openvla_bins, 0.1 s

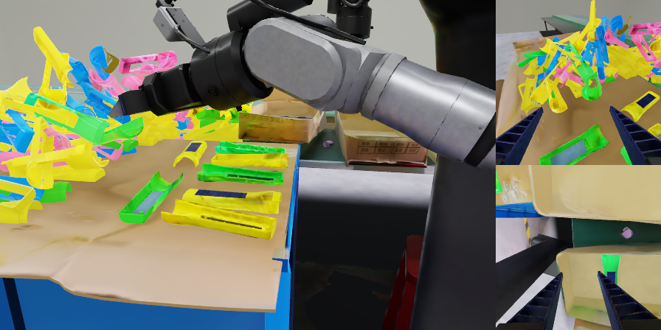R 262 -169 1014, -11 98 16, 18 -14 97, 55. L -164 -90 600, -78 10 62, 58 -26 77, 103. Camera 261, 0 -95 -32

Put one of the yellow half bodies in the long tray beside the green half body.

106 130 118 127 130 127 139 128 128 128 128 128 128 255
